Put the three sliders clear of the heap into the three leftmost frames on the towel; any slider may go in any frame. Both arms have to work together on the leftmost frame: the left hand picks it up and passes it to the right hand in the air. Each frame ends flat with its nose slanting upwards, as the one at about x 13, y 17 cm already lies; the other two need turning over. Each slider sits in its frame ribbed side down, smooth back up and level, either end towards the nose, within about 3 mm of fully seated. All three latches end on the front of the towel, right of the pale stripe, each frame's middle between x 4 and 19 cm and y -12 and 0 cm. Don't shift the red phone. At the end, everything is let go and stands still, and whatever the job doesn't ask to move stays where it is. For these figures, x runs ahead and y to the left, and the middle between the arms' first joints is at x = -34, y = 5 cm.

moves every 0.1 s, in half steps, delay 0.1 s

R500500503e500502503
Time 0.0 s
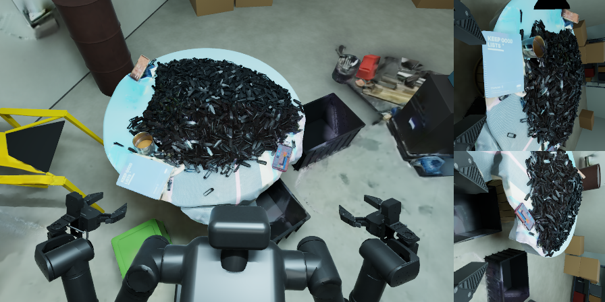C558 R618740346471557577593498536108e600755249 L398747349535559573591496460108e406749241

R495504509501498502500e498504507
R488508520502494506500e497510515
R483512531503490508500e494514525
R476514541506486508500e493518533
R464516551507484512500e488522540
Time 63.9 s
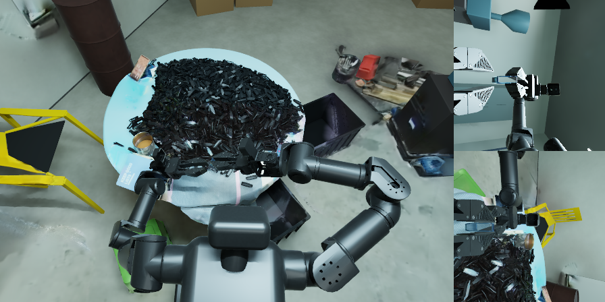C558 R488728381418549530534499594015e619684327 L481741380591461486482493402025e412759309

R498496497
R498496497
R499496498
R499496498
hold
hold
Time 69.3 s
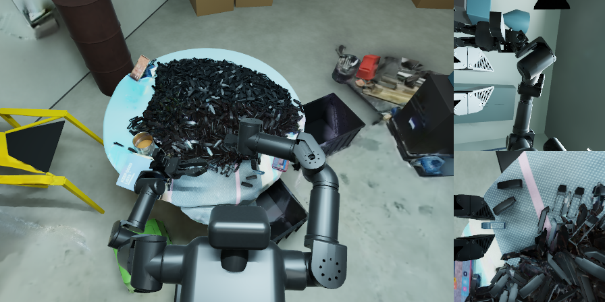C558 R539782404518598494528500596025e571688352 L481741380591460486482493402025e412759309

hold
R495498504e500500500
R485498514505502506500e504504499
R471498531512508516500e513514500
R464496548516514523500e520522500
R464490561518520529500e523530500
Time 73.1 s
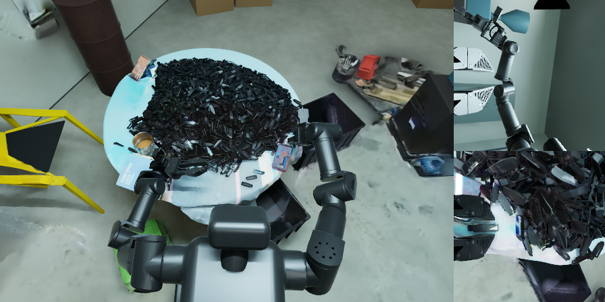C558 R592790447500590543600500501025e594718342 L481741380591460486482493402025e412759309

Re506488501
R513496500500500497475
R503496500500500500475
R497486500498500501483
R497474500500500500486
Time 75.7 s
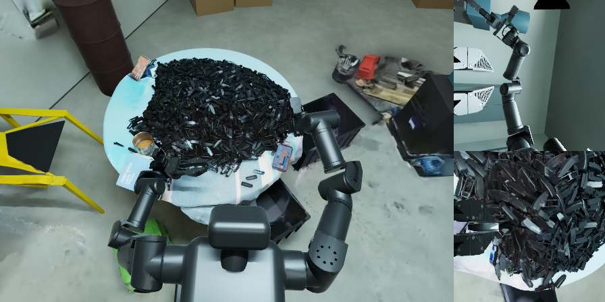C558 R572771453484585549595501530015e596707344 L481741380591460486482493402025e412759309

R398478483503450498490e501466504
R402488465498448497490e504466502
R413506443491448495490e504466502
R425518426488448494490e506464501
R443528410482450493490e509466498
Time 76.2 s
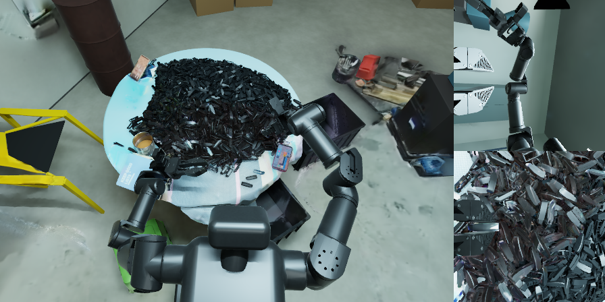C558 R546769442464587533571503570015e596699345 L481741380591460486482493402025e412759309

R469536398477454493490e508468497
R483538394474458492490e508470497
R501538393473464491490e509472495
R510534396472468494490e508474494
R518526405475474494490e508476494
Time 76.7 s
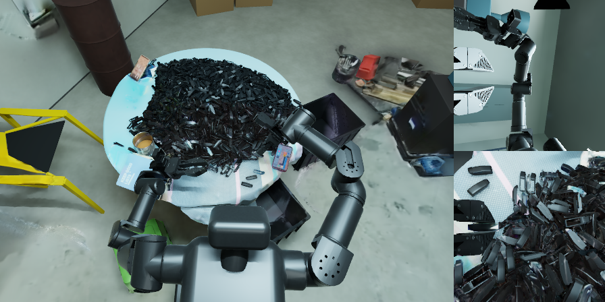C558 R541778415462592498542520589015e598692344 L481741380591460486482493402025e412759309

R525520422478480494490e508482494
R519512440482486496490e505488496
R513508465490492497490e503492498
R503502485e502496499
R501500494
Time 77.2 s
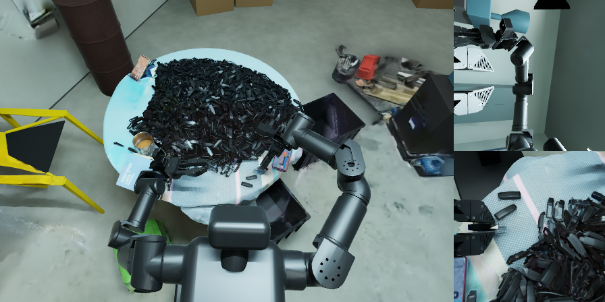C558 R545782403466592483534529590015e599689343 L481741380591460486482493402025e412759309

R499500496
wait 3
R490508500
R482516503
R476522506
R485516504
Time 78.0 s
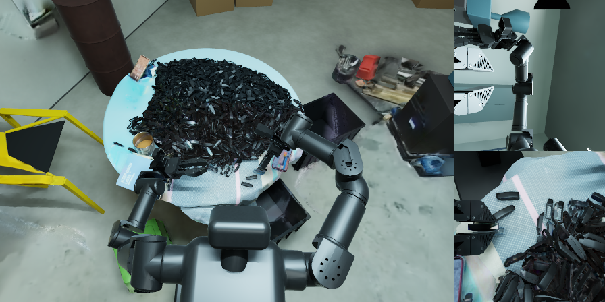C558 R543784403466592482533530590015e598690344 L481741380591460486482493402025e412759309

R494520502
R498526501
R499522498
R498512501
R500508503
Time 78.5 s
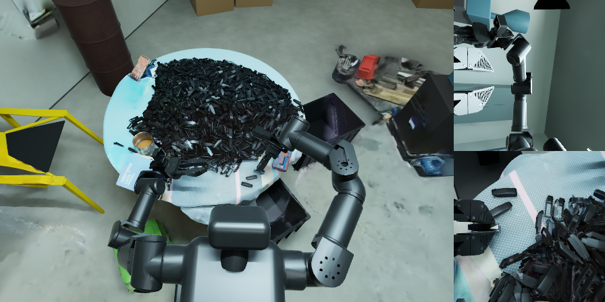C558 R542787403465592482533530590015e596692345 L481741380591460486482493402025e412759309

R500508503
R501506504
R502506506
R502506506
R500506503502500499490
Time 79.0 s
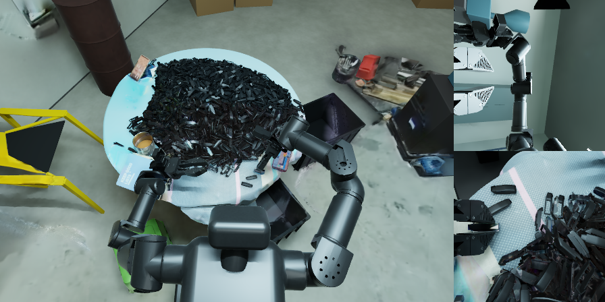C558 R542788405466592483533529590015e596692345 L481741380591460486482493402025e412759309

R500504503506498498490
R498504501514498495490
R500504503518498494490
R496500498519496495490
R498502497520496497490
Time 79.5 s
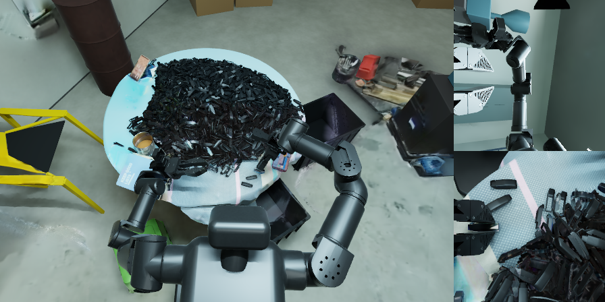C558 R542789405470595493532517593015e600692343 L481741380591460486482493402025e412759309

R498502497520496497490
R496500495520496497490
R494498495518496497490
R492500496513498497490
R491500502508498501490
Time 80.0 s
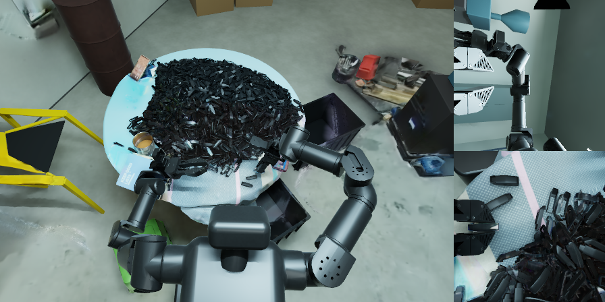C558 R541789405473596508530500595015e606692339 L481741380591460486482493402025e412759309

R491500502
R496502501505500509490
R494504502505502514490
R501508502504502515490
R497506500505500516490
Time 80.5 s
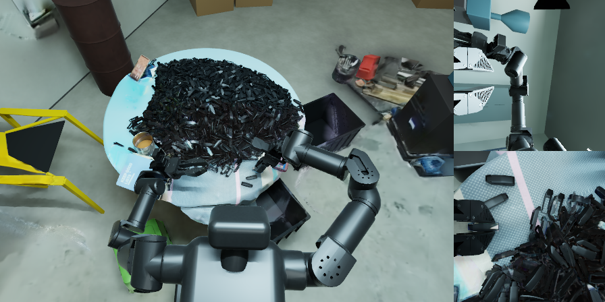C558 R539789406464593512529499596015e610693337 L481741380591460486482493402025e412759309

R499506498503500510490
R500508497
R494504499500500503514
R497502500498500501512
R500490500500500500510
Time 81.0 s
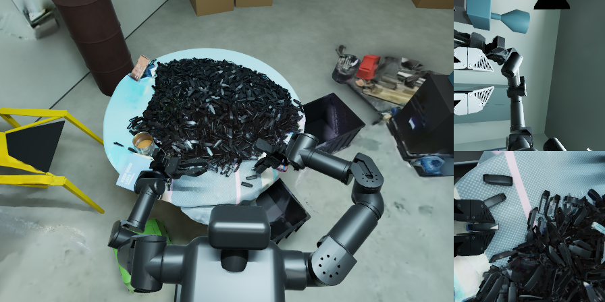C558 R539790405460591513530499596022e613695335 L481741380591460486482493402025e412759309

R499476498
R497468500
R498466501
R498468501
R498468501
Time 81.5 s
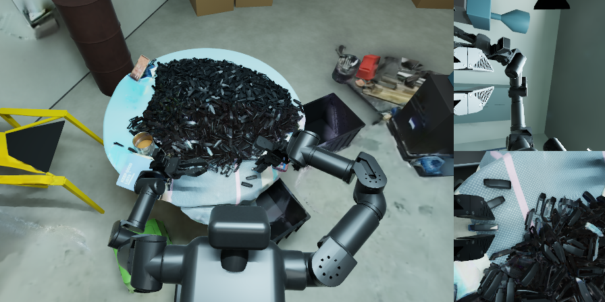C558 R539783405460591513529499596025e613693334 L481741380591460486482493402025e412759309

R498468501
R500468500
R500468500
R498468501
R498480501
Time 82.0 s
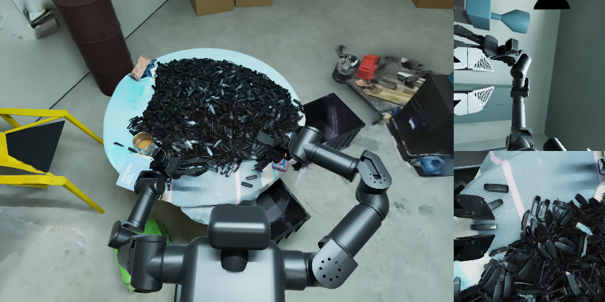C558 R539776405460591513530499596025e614690333 L481741380591460486482493402025e412759309

R498492501
hold
hold
hold
hold
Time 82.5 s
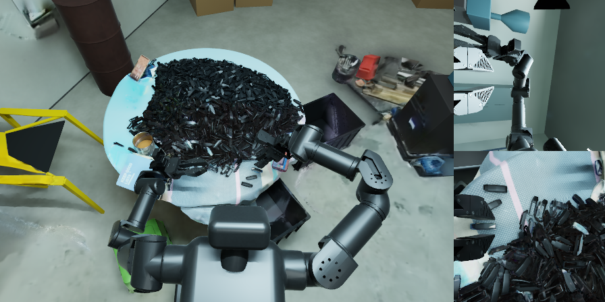C558 R539775406460591513529499596025e614689333 L481741380591460486482493402025e412759309

hold
hold
hold
hold
hold
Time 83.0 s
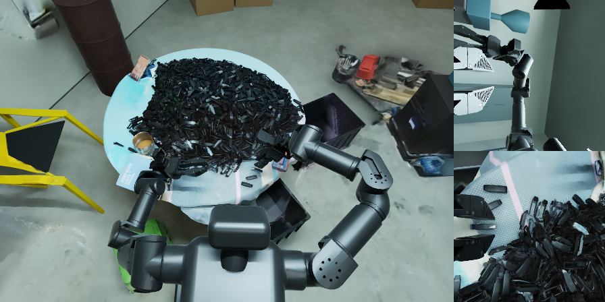C558 R539775405460591513529499596025e614689333 L481741380591460486482493402025e412759309

hold
hold
hold
hold
hold
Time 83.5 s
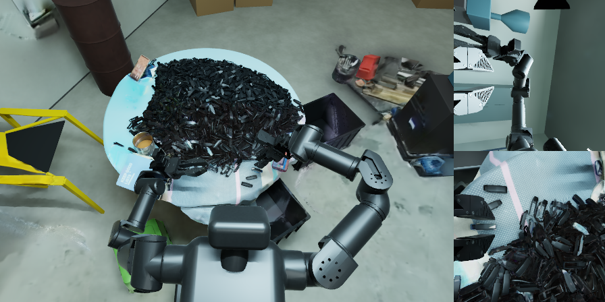C558 R539775405460591513529499596025e614689333 L481741380591460486482493402025e412759309

done
